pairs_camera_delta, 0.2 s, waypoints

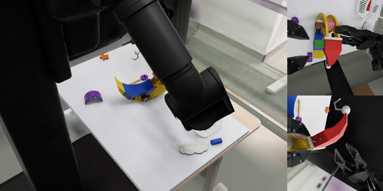R 91 -131 1192, -22 -54 82, 88 -47 -8, 34. L 48 -258 1220, -38 92 -2, -73 -32 -60, 42. Camera 898, 0 -73 -68

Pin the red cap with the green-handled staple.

R: position x=+2 y=+0 z=+2 rotation rx=+0.0 ry=-1.0 rz=+1.9 grip=-34 | L: grip=+1
